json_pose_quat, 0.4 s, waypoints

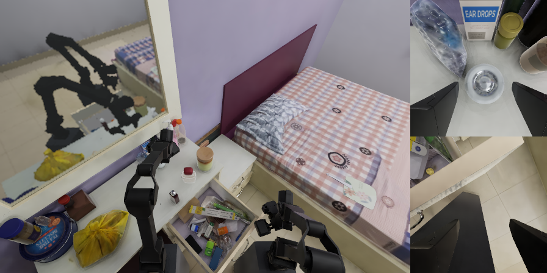R 141 -263 -51, 10 2 -100, 25 -97 1, 56. L 446 272 63, 39 35 -85, 67 -74 0, 59. Camera -97 46 885, 64 -1 -77, -2 -100 0
{"right": {"position": [0.141, -0.263, -0.051], "rotation": [0.003, -0.991, -0.128, -0.049], "gripper": 0.056}, "left": {"position": [0.446, 0.272, 0.063], "rotation": [0.099, -0.898, -0.344, -0.255], "gripper": 0.059}}

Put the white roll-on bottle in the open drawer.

{"left": {"position": [0.454, 0.279, 0.041], "rotation": [0.100, -0.899, -0.343, -0.252]}}
